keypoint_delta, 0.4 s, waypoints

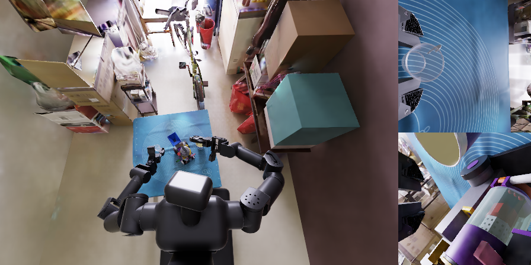R -59 1162 393, -81 46 36, -58 -70 -42, 17. L -341 1299 346, -5 70 71, 100 0 7, 42. Camera 1341, -1 94 35, 100 1 0

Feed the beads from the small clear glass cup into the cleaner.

R499499500504506502498500498 L501508500460500497544500503
